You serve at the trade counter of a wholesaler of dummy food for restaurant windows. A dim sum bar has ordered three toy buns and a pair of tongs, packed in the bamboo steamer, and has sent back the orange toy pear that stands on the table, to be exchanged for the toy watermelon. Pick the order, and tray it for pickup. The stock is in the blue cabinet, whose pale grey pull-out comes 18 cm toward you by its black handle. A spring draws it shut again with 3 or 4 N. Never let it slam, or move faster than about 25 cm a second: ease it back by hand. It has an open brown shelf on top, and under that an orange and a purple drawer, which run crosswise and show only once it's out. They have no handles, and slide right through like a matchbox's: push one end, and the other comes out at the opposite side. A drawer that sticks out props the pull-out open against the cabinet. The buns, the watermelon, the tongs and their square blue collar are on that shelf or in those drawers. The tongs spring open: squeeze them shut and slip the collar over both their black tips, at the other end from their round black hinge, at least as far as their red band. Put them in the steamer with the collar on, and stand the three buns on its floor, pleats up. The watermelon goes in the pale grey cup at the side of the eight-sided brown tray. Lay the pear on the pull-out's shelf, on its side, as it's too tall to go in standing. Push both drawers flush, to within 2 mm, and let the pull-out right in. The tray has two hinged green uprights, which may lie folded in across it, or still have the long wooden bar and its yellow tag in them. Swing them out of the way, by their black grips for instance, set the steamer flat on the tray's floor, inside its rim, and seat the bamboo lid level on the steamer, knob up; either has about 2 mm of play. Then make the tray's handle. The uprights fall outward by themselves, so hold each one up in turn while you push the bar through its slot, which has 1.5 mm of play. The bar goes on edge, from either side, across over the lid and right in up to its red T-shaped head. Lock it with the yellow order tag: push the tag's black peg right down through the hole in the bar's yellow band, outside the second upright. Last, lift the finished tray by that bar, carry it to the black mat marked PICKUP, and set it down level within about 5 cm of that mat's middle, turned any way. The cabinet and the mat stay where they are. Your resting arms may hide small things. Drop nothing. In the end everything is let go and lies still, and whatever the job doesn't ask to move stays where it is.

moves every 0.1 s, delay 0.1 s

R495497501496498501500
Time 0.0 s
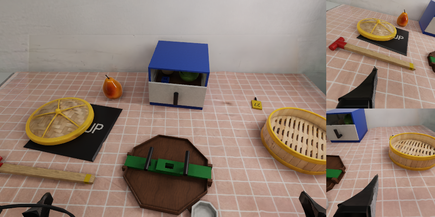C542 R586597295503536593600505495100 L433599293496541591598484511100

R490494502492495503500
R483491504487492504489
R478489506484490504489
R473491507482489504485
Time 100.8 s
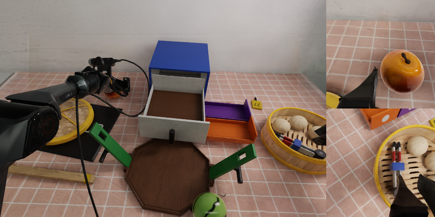C542 R608603337469586540562487578027 L454614411497565576600501503099

L495513510
L495509508
L496509506
L496508504500499499492
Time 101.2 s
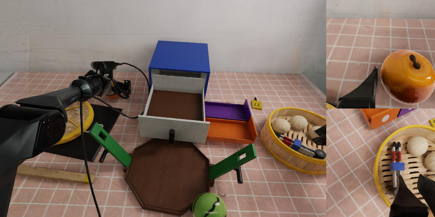C542 R608603337469586540562487578027 L453618414496565576600502503099

L496506503500499499492
L496504502500499499485
L496504502500500499485
L496504502499500500485
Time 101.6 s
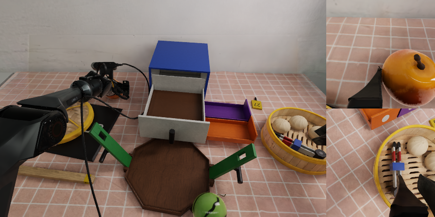C542 R608603337469586540562487578027 L453619414497565576600502503083

L497504501499500500485
L498504500499499500485
L499503499499499500485
L499503499499499500485
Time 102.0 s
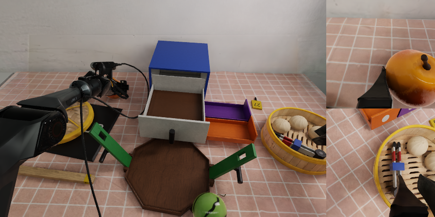C542 R608603337469586540562487578027 L453619415497564576600501503073

L499503499499500500492
L499503499499500500492
L499493498499500500492
L499482498
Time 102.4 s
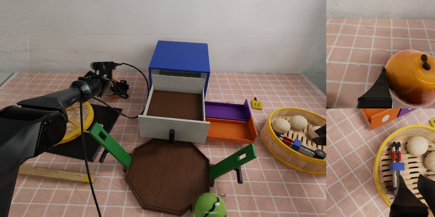C542 R608603337469586540562487578027 L453619415497565576600501503073

L499474498
L499465499
L500467500
L500473501503500500490
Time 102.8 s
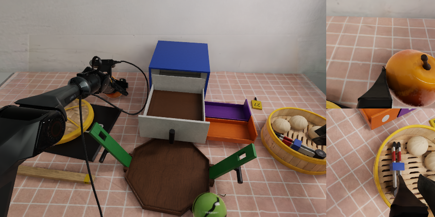C542 R608603337469586540562487578027 L452616414496567574600501504073

L501481501503500500490
L501486501
L501486501
L500486502
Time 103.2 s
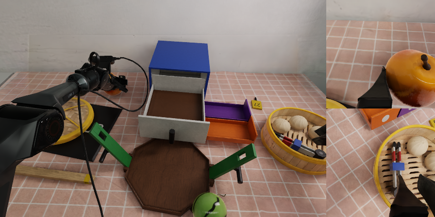C542 R608603337469586540562487578027 L452613414496567574600501504073

L500487502
L501490501
L501495501
hold
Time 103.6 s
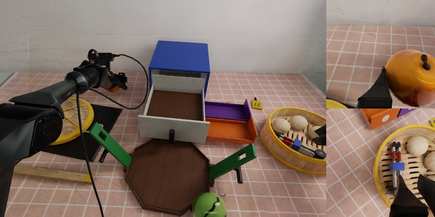C542 R608603337469586540562487578027 L452610414496566575600501504073

hold
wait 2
R490496510501494499500 L503497491498498495490
R479492521502488498500 L507492482497495490490
R477492523502487499500 L508491480496495489490
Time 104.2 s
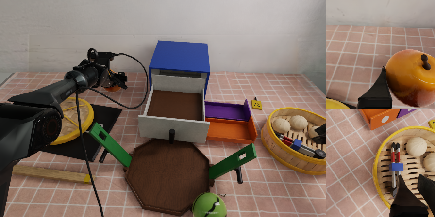C542 R607601339469586540560485579027 L452609413497566575600500505073

R473499524501485500500 L511490480496493486490
R471505525499484500500 L515492479495493485490
R471507525499485500500 L517495479494493485490
R469510526498484500500 L517496479494493485490
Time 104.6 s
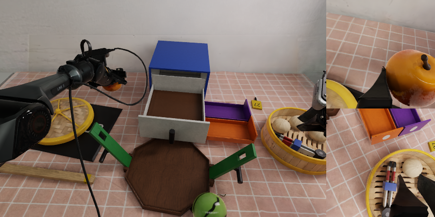C542 R599599348464586537547482587027 L454604408499569573598488513073

R470513527498484499500 L517496479493493485490
R469515528498484499500 L517495479493492485490
R470519528498484499500 L518495480493492485490
R470523527497485500500 L518496481494492484490
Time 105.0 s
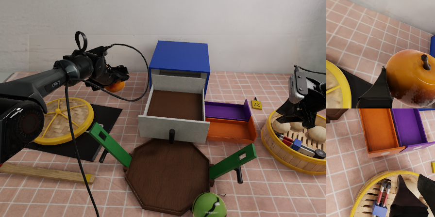C542 R589602357459586530531483593027 L458602402503572569594475522073

R471526526497486500500 L518497481494493484490
R480520516497490500500 L521496479492492482490
R490512506498494500500 L523495477491491481490
R496506500499497500500 L526494476490490479490
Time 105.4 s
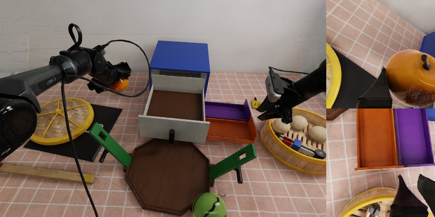C542 R581608365455587522519485597027 L462599396509575565586461533073

R499504499 L527494475490489479490
R500504499 L527495476489489479490
R500504499 L527495477488490479490
R500504499 L527496478488490479490
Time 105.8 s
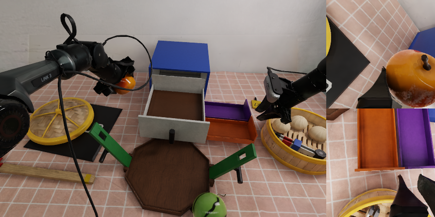C542 R581608365455587522517485597027 L469595390517578560571448548073

R500503499 L527496479488490479490
R500502500 L529495480488490479490
L529495481487490479490
L530495481486491479490
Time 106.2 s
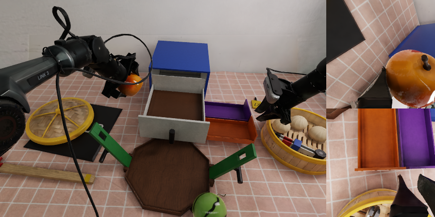C542 R581609365455587521517485597027 L476593384527580553552441562073

L530494483486491479490
L531494484486492480490
L531494485486492480490
L532496485485492480490
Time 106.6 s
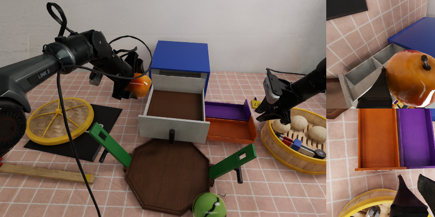C542 R581609365455587521517485597027 L484591379539580545532442575073

L532498486484493481490
L533501488482493481490
L534504488481494481490
L534505489481494481490
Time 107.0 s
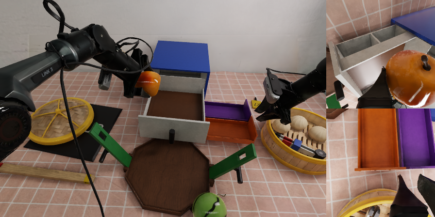C542 R581609365455587521517485597027 L493588376550577538513449585073

L535506490481495482490
L536505492480495482490
L536506493480496482490
L538508495480497481490
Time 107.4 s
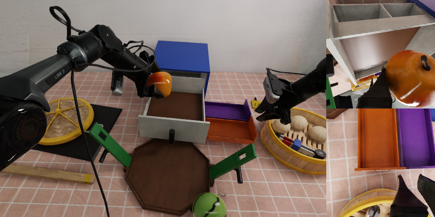C542 R581609365455587521517485597027 L502588374562573529498464593073

L540509498480498481490
L530523499485499486490
L519537497490500492490
L510532497495501496490
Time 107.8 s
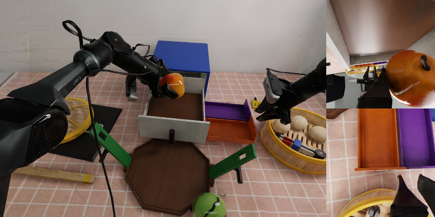C542 R581609365455587521517485597027 L512591375573566520489482598073

L507525499497500498490
L506518499
L505514499
L505513498
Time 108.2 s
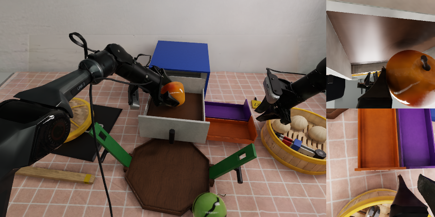C542 R581609365455587521517485597027 L512598375573565519489484598073

L506510498498501499527
L505509498498501499527
L505508498498500499517
L505507497
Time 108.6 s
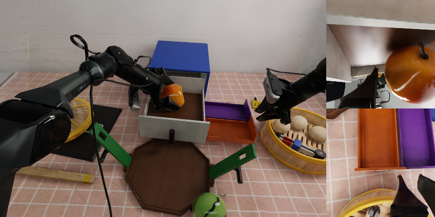C542 R581609365455587521517485597027 L512599375573565519489484598098

L505507497
L505506497
L503505498
L493492497
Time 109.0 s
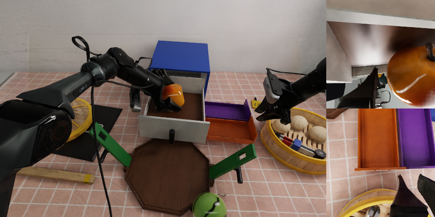C542 R581609365455587521517485597027 L514600374574565518489485598098

L483478495
L476467494
L471458493
L478466489505503506494
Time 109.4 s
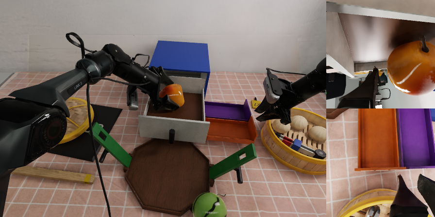C542 R581609365455587521517485597027 L511595373574564518489485598098

L487478486509505513494
L494488483512507518490
L498494481512508521493
L499497482513508521490
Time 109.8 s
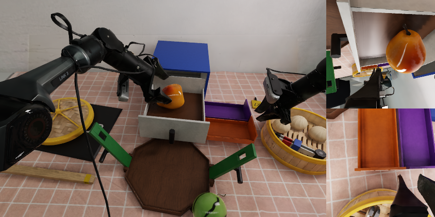C542 R581609365455587521517485597027 L506588369567571520497476597088

L498496485514508521493
L497496486515508520490
L496496487515508520493
L496496488515509520490
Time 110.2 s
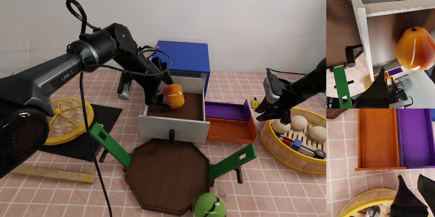C542 R581609365455587521517485597027 L507589363553582523513465593076

L496496488515509520493
L496497488515510520490
L496497489515511520493
L496497489515511520490
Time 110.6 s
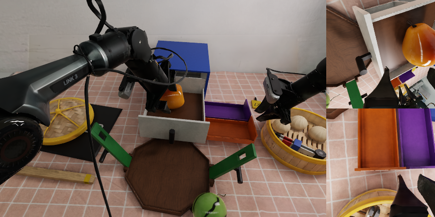C542 R581609365455587521517485597027 L508589358538588529532458585063

L496496490514511520493
L496496490514512519490
L496496490514512519493
L496497490514513518493
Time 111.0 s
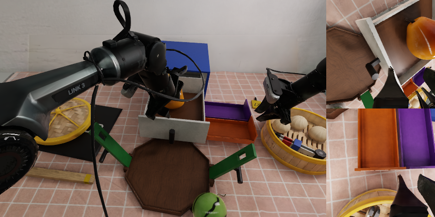C542 R581609365455587521517485597027 L508591353525590535553457573050

L497497491514513518500
L497497492514514518500
L497497492514514518500
L498497492513515518500
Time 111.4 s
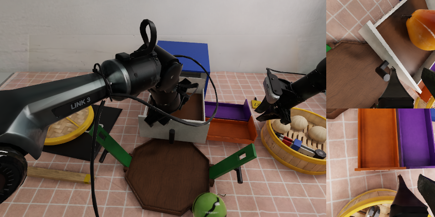C542 R581609365455587521517485597027 L508593348513589543571461558045

L498497492513515518500
L498497492513515518500
L498497492513515517500
L499497492513516517500
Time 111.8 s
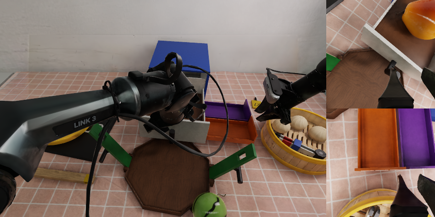C542 R581609365455587521517485597027 L508595344504586551587472541045

L499497493512516517500
L500497494512516516500
L500497495510514514500
L499496496509512511500
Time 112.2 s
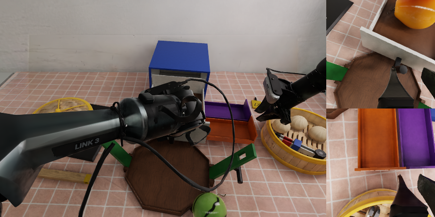C542 R581609365455587521517485597027 L509597340499581558596485522045

L499495498508510509500
L500495498508509508500
L500496498507509508500
L500496498507509508500
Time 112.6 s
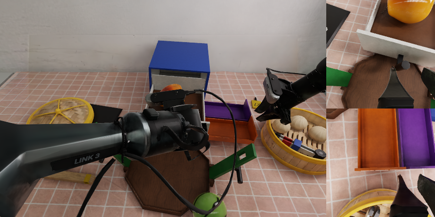C542 R581609365455587521517485597027 L509599338498578563599495510045

L500494500506506506500
L500492502504504503500
L499491504503502501500
L498492504503501501500
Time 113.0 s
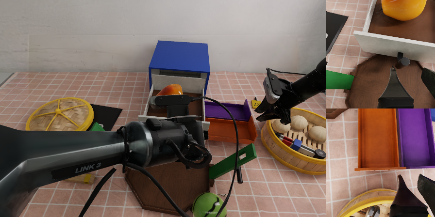C542 R581609365455587521517485597027 L509600337497576565600500504045

L498491504503500500500
L498491504503500500500
L499493503
L499495502
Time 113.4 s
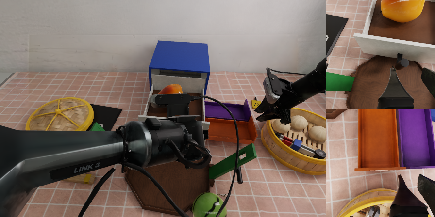C542 R581609365455587521517485597027 L509598337498575566600501503045

L499497502
L499498501
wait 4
L500507505
L500514509
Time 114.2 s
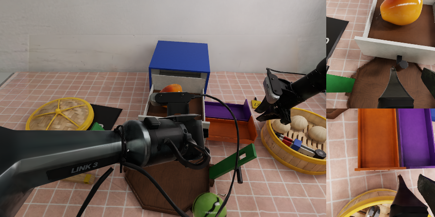C542 R581609365455587521517485597027 L509597338498574567600501502045

L500520512
L500527514
L499526511
L499523509
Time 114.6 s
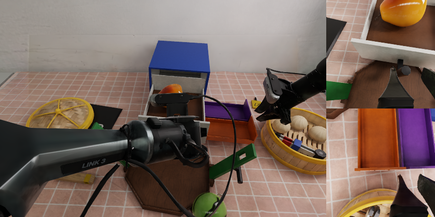C542 R581609365455587521517485597027 L509601342498573568600500503045

R499505500 L499518505
R498511500 L500515503
R497516499499500500500 L500512501499500501492
R497519499 L499510500499500501492
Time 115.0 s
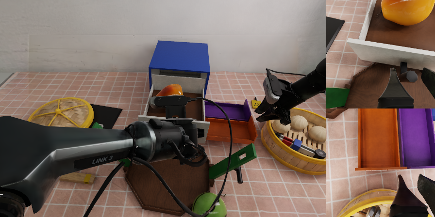C542 R581610365455587520516486598027 L509604344498573568600500503043

R497514500 L499509500499500501485
R497508500 L499509499499500501485
R497504500 L499509499499500501485
R497503500 L499508499499500501485
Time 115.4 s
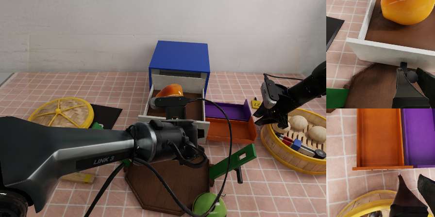C542 R581614365456587520516486598027 L509605344498573568600499503023

R497502500 L499505500499500501487
R497502500 L500503500499500500489
R498502500 L500503500499500500493
L500503499499501500493
